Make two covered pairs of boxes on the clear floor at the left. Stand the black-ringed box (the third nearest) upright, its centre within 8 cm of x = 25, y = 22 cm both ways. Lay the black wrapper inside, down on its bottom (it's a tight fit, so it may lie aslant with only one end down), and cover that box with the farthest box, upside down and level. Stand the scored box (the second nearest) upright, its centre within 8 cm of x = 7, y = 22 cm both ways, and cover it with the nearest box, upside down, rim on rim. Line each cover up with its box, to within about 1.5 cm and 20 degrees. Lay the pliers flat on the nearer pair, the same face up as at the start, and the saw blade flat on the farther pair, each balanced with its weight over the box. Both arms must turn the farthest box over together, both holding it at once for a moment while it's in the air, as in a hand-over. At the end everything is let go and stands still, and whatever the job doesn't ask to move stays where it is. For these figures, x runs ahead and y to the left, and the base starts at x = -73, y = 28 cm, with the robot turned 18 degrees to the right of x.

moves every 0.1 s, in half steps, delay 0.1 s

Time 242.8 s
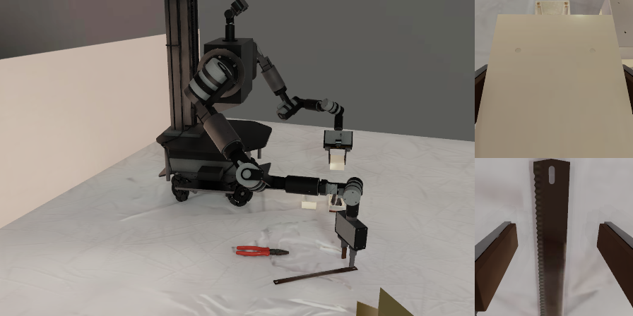C519 R601726601501600499527499404048e518649616 L624692764488571430401500517067e584645884 E500552

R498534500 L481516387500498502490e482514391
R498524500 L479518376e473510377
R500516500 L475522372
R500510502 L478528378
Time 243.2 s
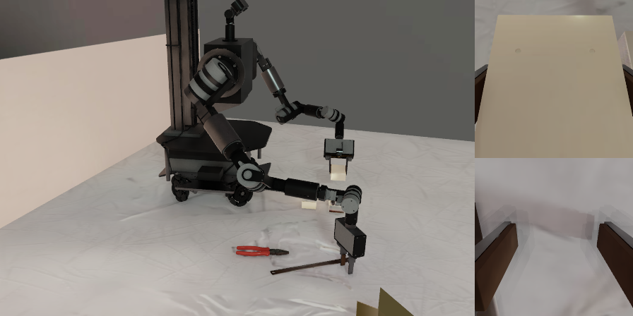C519 R601731601500600500527500404048e518650617 L620697739488571430401500516067e582645862 E500552

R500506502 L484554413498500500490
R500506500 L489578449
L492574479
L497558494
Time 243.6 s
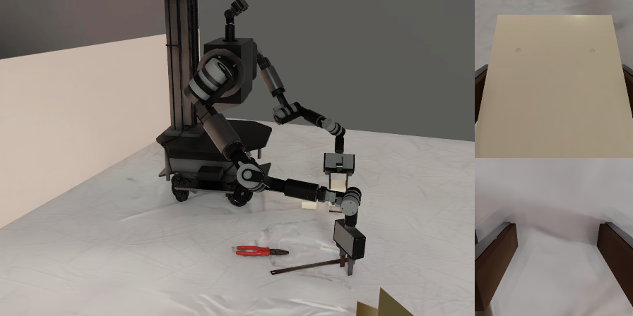C519 R601732601501600500527500404048e518650617 L617710726488570430401500516067e579643847 E500552

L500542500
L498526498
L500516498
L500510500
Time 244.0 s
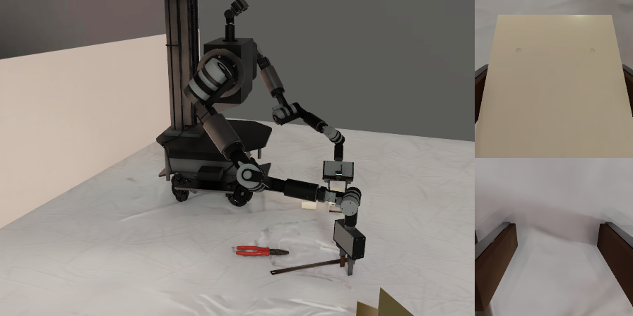C519 R601732601501600500527500404048e518650617 L617717726488570430401500516067e578642843 E500552

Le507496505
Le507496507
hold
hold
